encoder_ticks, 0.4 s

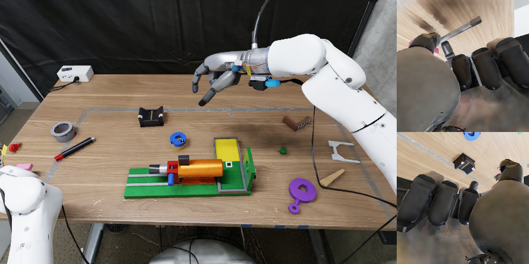R joints -27 -37 -28 -114 -19 -7 50, 544 14 251, -18 41 -89, -96 -28 6, 51, tips -62 -136 229, -59 -197 229, -27 -140 130, -8 -146 122, 9 -152 116. L joints 65 2 -16 -112 76 58 -23, 413 572 49, 33 2 -95, -12 99 -2, 4, tips -53 164 213, -55 177 214, -28 152 127, -8 158 118, 9 162 111. Camera 64 4 642, 67 3 -74, 2 -100 -2
1737,1627,1726,755,1832,1966,2621,51,-62,-136,229,-59,-197,229,-27,-140,130,-8,-146,122,9,-152,116,2787,2069,1863,771,2915,2703,1785,4,-53,164,213,-55,177,214,-28,152,127,-8,158,118,9,162,111

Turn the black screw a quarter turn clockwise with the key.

1805,1580,1676,603,1701,1947,2668,61,-64,-132,229,-61,-202,229,-27,-140,130,-8,-146,122,9,-152,116,2888,2027,1926,613,2875,2632,1809,0,-53,164,213,-55,177,214,-28,152,127,-9,158,118,9,162,111
